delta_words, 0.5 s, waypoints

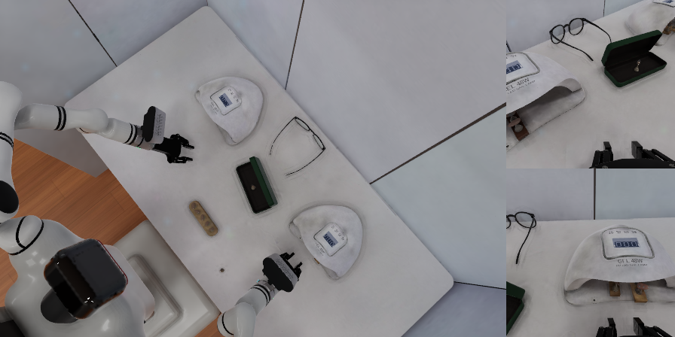R 124 1280 -23, 50 77 40, 62 0 -78, 28. L -197 1289 305, 66 75 -7, -9 -1 -100, 32. Camera 1335, 0 98 19, 100 0 0

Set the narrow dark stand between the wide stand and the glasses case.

R near 1 cw 1 open 1 L right 17 away 97 ccw 34 close 1
